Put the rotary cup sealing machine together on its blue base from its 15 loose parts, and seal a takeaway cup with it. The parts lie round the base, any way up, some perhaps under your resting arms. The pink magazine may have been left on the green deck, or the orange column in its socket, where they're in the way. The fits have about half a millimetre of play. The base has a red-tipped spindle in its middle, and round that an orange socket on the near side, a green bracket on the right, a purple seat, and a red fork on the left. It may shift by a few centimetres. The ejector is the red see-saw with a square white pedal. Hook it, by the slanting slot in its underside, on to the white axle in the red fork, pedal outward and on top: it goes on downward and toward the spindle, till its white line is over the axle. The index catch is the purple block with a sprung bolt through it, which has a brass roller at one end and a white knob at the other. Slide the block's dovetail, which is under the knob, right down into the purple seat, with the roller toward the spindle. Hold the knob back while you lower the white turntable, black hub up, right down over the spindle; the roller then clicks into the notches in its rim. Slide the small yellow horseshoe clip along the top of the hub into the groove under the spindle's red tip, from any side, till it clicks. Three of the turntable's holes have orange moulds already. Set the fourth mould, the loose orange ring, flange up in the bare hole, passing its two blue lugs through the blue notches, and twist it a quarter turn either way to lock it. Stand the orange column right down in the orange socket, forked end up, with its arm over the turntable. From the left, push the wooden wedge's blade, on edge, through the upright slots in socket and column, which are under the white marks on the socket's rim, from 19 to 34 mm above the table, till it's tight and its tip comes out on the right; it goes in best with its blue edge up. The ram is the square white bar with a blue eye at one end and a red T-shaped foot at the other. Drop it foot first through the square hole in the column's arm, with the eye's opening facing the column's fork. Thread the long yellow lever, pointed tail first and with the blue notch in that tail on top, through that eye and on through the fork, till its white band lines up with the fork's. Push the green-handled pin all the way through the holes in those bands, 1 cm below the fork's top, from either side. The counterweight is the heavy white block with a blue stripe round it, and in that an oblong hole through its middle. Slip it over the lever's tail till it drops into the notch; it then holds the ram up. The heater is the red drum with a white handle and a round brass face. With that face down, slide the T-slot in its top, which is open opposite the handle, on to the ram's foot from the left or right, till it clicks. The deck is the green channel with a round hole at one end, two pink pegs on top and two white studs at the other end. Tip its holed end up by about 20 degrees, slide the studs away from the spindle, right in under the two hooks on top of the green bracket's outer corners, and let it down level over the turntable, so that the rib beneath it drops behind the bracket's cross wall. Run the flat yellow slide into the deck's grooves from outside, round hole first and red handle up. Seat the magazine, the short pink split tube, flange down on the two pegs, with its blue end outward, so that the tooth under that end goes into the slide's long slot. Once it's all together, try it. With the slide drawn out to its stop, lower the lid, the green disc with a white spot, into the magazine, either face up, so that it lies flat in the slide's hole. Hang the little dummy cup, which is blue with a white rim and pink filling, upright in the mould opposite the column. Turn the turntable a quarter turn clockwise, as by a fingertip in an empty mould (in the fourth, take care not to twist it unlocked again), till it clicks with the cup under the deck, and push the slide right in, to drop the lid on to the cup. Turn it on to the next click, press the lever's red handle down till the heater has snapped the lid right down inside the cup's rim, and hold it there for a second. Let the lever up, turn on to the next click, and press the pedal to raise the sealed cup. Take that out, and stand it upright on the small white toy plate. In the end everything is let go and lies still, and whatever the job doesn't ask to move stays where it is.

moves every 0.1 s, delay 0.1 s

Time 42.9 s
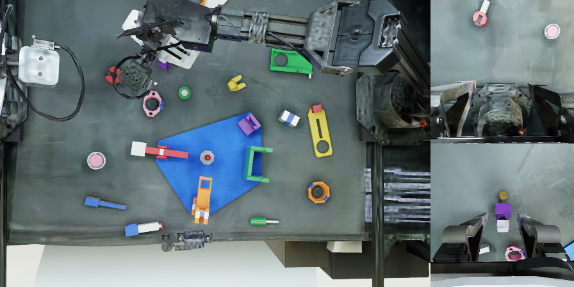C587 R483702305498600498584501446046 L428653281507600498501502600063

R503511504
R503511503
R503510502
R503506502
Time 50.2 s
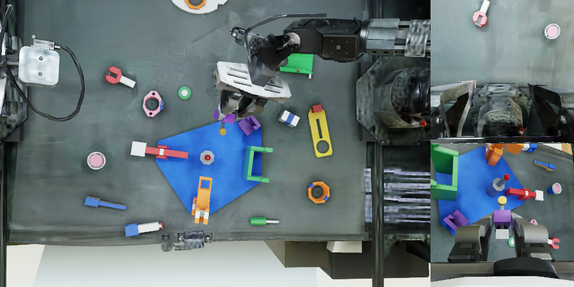C587 R516682268456577454410460519025 L428653281507600498501502600063

R510502494489518493490
R510502494489518493490
R510502496488518492490
R511503495488517492490
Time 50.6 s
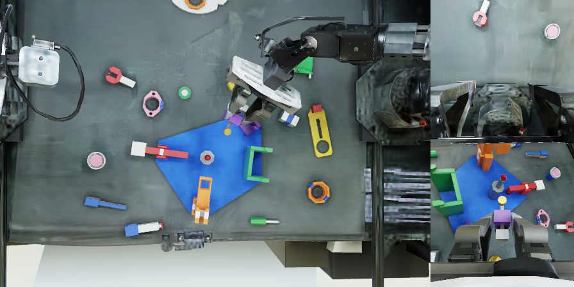C587 R520682267451575455414470542025 L428653281507600498501502600063

R512505495488517492490
R512506496488517492490
R511506497488517492490
R512506497488517492490
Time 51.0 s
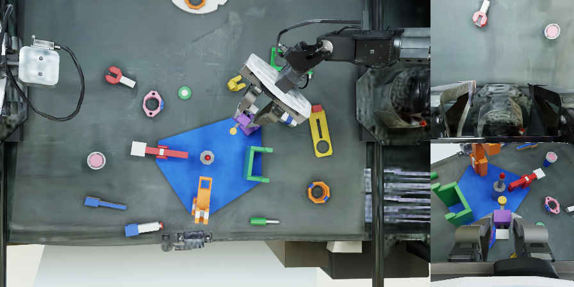C587 R524682266448573456424484563025 L428653281507600498501502600063

R511508497489515493490
R509510496491512494490
R506509496494508495490
R503510496496504496490
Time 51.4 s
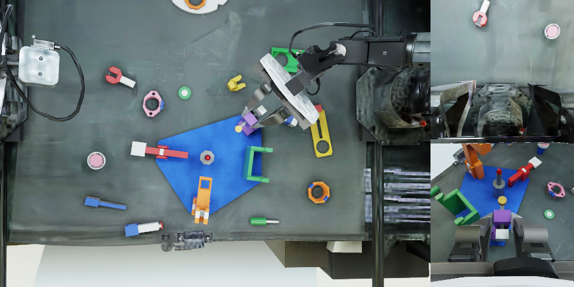C587 R528683266444571457437496577025 L428653281507600498501502600063

R501512494497501497490
R500513494498501497490
R500513494499500497490
R501511494
